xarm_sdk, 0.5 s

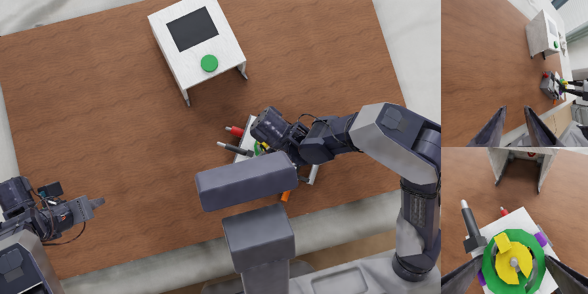R 278 -125 135, 21 14 -97, 41 -91 -4, 80. L 265 274 189, 18 -60 -78, -2 -80 60, 26. Camera 136 39 1342, 15 -4 -99, -28 -96 0
right.set_servo_cartesian([278.2, -124.7, 134.7, -177.8, -14.4, 23.9])
right.set_gripper_position(717)
left.set_servo_cartesian([264.9, 273.5, 189.1, 142.3, -9.1, 5.3])
left.set_gripper_position(235)

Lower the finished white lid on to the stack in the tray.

right.set_servo_cartesian([278.7, -125.4, 122.8, -177.1, -13.4, 24.2])
right.set_gripper_position(357)
left.set_servo_cartesian([264.7, 273.6, 188.9, 142.2, -9.1, 5.3])
left.set_gripper_position(237)
